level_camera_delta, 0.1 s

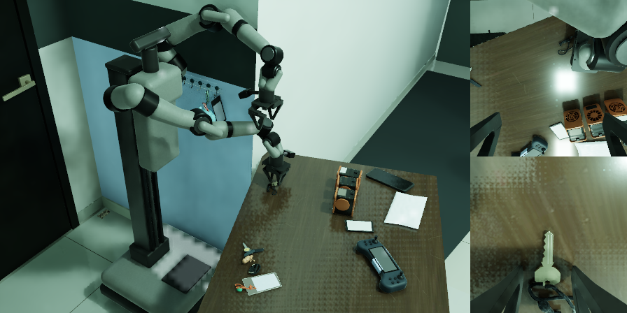R 166 1229 1616, 0 100 0, 77 0 -64, 42. L 111 909 1553, 0 100 -3, 57 2 82, 89. Camera 1244, 0 56 83, 100 0 0

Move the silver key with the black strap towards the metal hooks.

R502500501500499500501
